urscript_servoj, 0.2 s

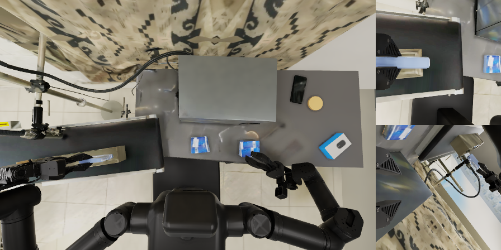R joints 97 -71 -50 -97 52 -73 -62, 189 -318 222, 48 88 5, 50 -32 80, 43. L joints 97 50 113 -126 36 6 -94, 188 432 321, 6 -38 -92, -100 -8 -3, 14. Camera 303 4 1089, 5 -1 -100, 0 -100 1
servoj([1.6974, -1.2432, -0.8789, -1.6847, 0.9123, -1.2813, -1.0795]) # right
rq_move(152) # right
servoj([1.6863, 0.8667, 1.9638, -2.1983, 0.6340, 0.1004, -1.6472]) # left
rq_move(222) # left

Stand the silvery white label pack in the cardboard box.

servoj([1.7062, -1.2441, -0.8820, -1.6801, 0.9159, -1.2791, -1.0788]) # right
rq_move(150) # right
servoj([1.7638, 0.8380, 1.9855, -2.1921, 0.6307, 0.1188, -1.6143]) # left
rq_move(255) # left
